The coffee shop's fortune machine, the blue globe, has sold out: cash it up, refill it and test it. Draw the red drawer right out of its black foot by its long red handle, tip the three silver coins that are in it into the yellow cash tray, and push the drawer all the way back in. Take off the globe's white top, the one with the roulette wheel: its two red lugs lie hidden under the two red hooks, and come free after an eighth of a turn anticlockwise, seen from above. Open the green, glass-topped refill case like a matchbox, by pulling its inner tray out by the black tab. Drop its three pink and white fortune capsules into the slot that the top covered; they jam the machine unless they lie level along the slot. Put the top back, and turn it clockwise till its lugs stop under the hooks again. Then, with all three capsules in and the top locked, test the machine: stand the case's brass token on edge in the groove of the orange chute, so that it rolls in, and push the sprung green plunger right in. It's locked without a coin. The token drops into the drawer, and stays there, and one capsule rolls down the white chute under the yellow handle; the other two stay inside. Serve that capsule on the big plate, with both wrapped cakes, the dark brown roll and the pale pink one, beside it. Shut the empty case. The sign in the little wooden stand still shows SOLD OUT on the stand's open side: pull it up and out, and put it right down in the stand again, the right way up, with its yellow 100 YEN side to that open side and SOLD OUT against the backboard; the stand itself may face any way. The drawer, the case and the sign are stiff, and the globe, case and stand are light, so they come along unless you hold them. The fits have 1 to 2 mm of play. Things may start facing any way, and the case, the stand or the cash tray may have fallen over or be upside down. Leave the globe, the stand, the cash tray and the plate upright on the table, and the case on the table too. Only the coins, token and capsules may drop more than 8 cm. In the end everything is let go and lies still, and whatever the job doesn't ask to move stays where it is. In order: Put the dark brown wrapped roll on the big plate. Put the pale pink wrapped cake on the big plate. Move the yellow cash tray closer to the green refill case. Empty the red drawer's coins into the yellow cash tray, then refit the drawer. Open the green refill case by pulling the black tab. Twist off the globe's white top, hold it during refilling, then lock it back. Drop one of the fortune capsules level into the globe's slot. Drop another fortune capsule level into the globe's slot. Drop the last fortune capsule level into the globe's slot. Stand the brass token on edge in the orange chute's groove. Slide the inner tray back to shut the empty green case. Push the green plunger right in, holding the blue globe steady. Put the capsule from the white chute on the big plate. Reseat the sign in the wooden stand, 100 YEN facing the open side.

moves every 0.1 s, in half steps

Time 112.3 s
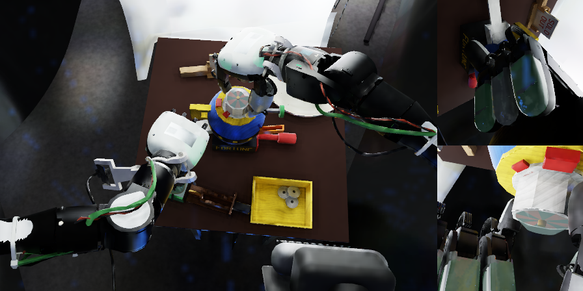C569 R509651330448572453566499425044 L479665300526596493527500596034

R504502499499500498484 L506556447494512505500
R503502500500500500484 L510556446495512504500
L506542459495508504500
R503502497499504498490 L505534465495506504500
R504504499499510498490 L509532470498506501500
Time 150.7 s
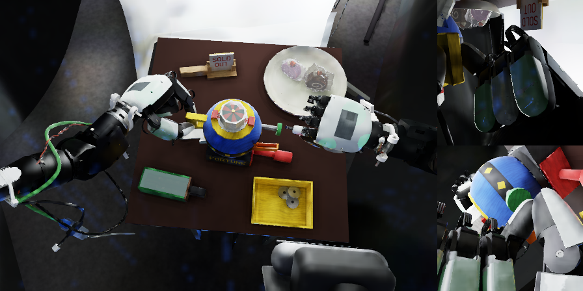C569 R540670321441577475580556480000 L484667326593535487514500599012

R461502506
R461500503
R463500502
R466498502
R466498502 L506500498
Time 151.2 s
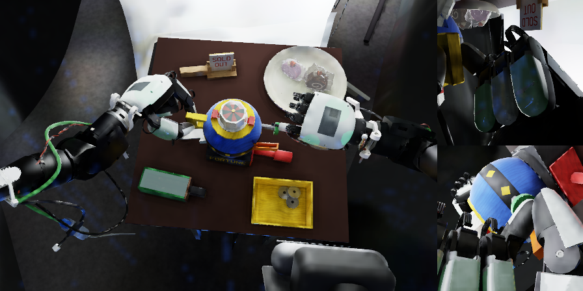C569 R534670322441577475581555479000 L484667326593535487514500599012

R463500502 L510500497
R459500500 L515500496
R458500498 L519500495
R456500497 L521500494
R456500497 L525500493
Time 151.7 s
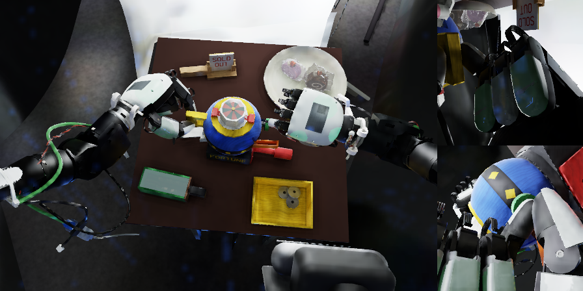C569 R529670325441578477581555478000 L484667327593536489512500599013

R458500493 L530500489
R462500487498494504500 L534500485499506496491
R463500483498494504500 L537500483498506494491
R465502482498494504500 L536500481498506494491
R485502478498492504500 L529500482497508493491
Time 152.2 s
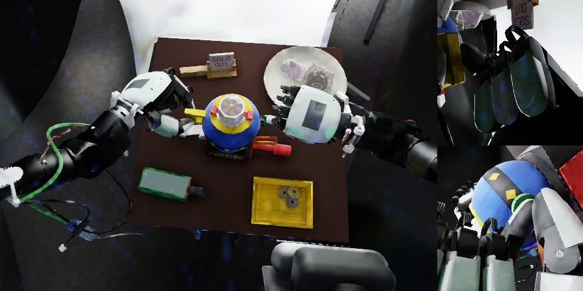C569 R529670326442579479581554477000 L483667328592537491510499599013

R507502477497492505500 L521500481497508493491
R524500476497492505500 L513500482495506494491
R539500481 L503500487496504495491
R546498486 L502500490
R544498491 L503500495
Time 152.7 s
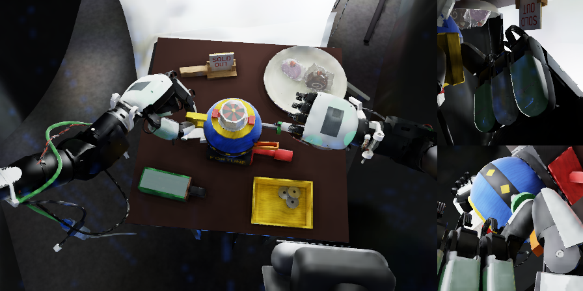C569 R536670322441577476580556480000 L484667326593535487514500599013

R526500494 L505500496
R513500500 L505500496499500498530
R504500502 L505500496499500498530
L505500496499502498521
L500500497500502500514
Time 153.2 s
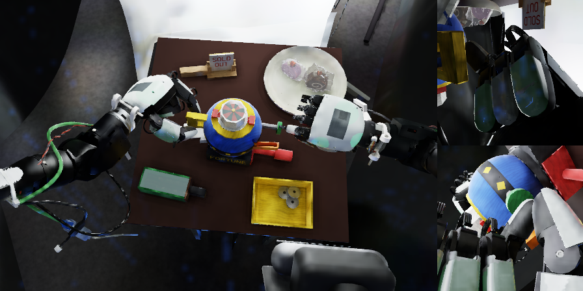C569 R538670321441576475580556480000 L485667326593533487514500599029

L497502500501500502509
L496502501501500502507
L497502500500500500505
L497502500498500501505
L497502500500500503505
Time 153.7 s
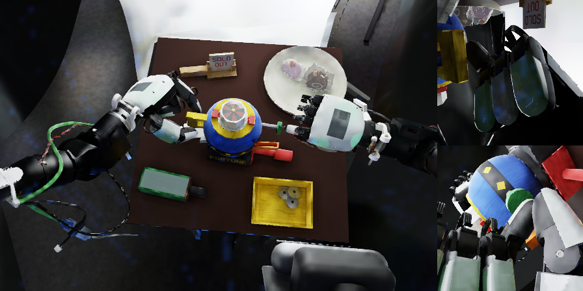C569 R538670321441576475580556480000 L485667326593533487514500599033

L490492503
L485482504
L481480505
L481484505
L483488504
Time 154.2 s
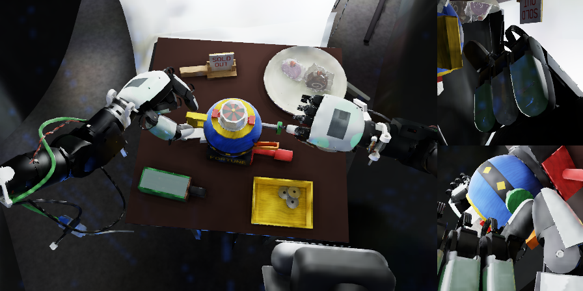C569 R538670321441576475580556480000 L484664326593533486514500599033

L484488503
L486488501
L484486503
L486488501
L488494502
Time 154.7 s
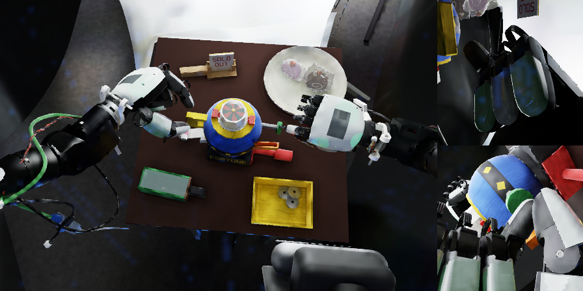C569 R538670321441576475580556480000 L482661326593534486514500599033

L491498502
L496500501
L496502501
L496500501
L496502501
L496502501
L496502501
L496502501
L496502501
L496502501
L496502501
L496502501
L496500501
R515490493500510490500 L485526497499508511513
R528482487497520480500 L471552495498514522513
R541472480494526474500 L461570496495516529520
